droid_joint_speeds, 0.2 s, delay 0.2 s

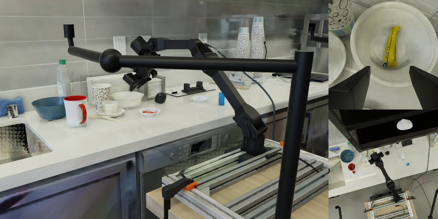R joints 13 133 130 -53 0 -9, 567 127 100, 54 12 -83, 34 -94 9, 46. Camera -594 855 397, 76 -59 -28, -61 -79 0

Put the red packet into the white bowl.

[0.06, 0.02, -0.02, -0.82, -0.01, -0.72, 0.47]
